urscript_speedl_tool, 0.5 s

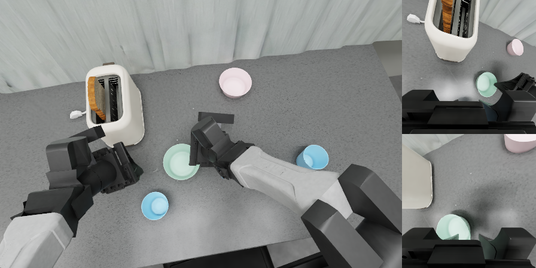R -4 675 149, -31 86 39, 95 32 6, 50. L -181 588 86, 17 85 50, 91 -33 24, 51. Camera 732, 0 95 32, 100 0 0

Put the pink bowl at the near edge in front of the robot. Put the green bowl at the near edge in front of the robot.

speedl(in_tool([0.135, 0.048, 0.017, -0.06, 0.16, -0.53]), a=5) # right
rq_move(76) # right
speedl(in_tool([-0.003, 0.022, 0.036, 0.01, 0.08, 0.01]), a=5) # left
rq_move(77) # left
